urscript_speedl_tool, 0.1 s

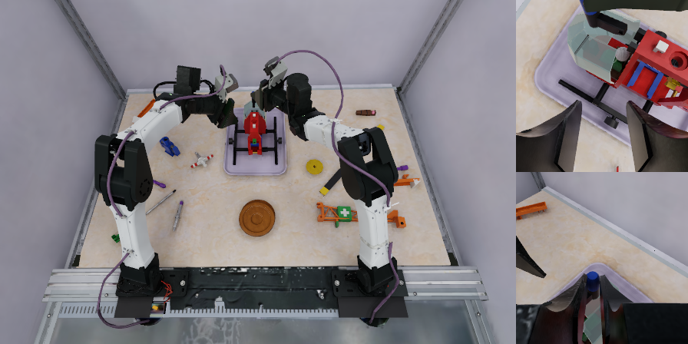R -26 668 671, -70 10 70, 71 10 70, 14. L -105 712 619, 73 54 42, 50 -1 -87, 48. Camera 855, -2 87 49, 100 2 0

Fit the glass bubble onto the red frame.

speedl(in_tool([-0.007, -0.013, -0.027, 0.02, 0.34, -0.12]), a=5) # right
rq_move(255) # right
speedl(in_tool([0.000, 0.000, 0.000, 0.00, 0.00, 0.00]), a=5) # left
rq_move(114) # left
